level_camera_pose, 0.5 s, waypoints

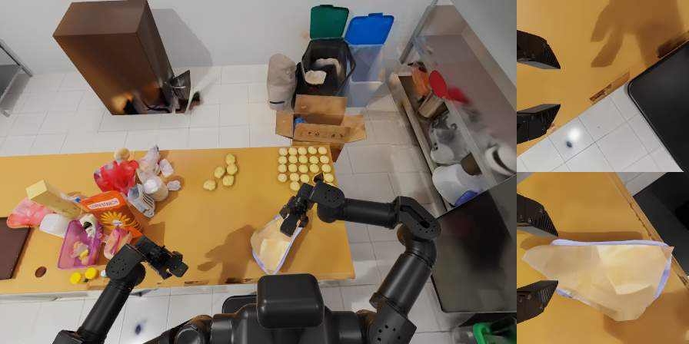R 130 1046 344, 0 100 0, -86 0 51, 65. L -370 1106 165, 0 100 0, -53 0 -85, 52. Camera 1228, -1 87 49, 100 2 0
R532761336500600500414500551065 L408776291500600500447500415052

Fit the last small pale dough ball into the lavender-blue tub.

done
